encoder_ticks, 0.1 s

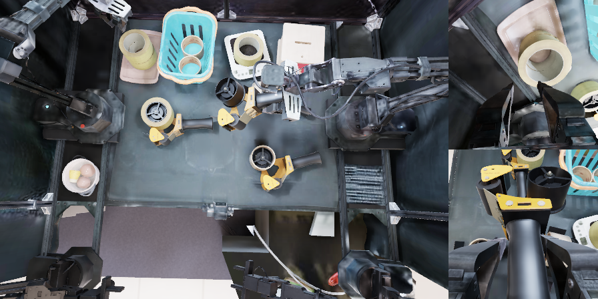R joints 2 -25 27 -2 51 4, -12 -114 261, 0 58 -82, 100 0 0, 43. L joints 69 -7 24 0 75 7, 276 367 161, -2 1 -100, -47 -88 0, 37. Camera -280 -4 959, 18 0 -98, 3 -100 0
2070,1762,2356,2025,2632,2092,43,2836,1964,2318,2046,2899,2125,37

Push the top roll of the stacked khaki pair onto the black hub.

2070,1762,2356,2025,2632,2092,33,2842,1965,2336,2042,2869,2139,38
